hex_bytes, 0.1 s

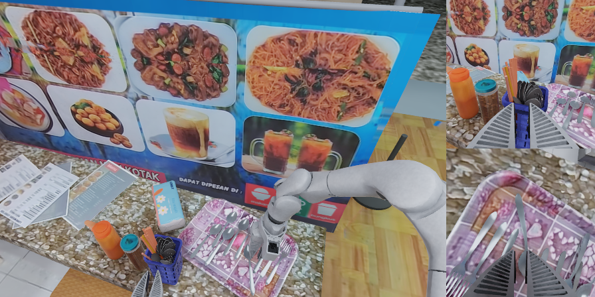R 88 966 436, -21 98 -4, -97 -20 11, 17. L -229 830 313, -4 37 93, 100 -1 5, 21. Camera 1029, -2 70 71, 100 3 0

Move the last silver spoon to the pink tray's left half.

82284E8367767D6751D9F800800800800800800D16
